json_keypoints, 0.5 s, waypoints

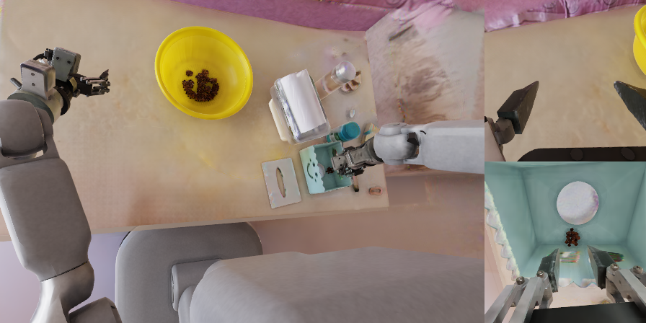R 275 -441 65, -4 -19 -98, 97 23 -9, 37. L 532 321 133, 77 -25 -59, -31 -95 1, 88. Camera 151 200 850, 17 -34 -92, -7 -94 33
{"right": {"points": [279.9, -417.5, 182.5, 246.9, -447.2, 67.4, 302.5, -434.2, 62.3]}, "left": {"points": [440.2, 350.9, 203.9, 515.4, 269.3, 133.1, 548.6, 372.3, 132.4]}}

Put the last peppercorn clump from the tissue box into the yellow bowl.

{"right": {"points": [278.8, -425.6, 137.8, 245.7, -455.2, 22.6, 302.2, -441.4, 17.6]}}
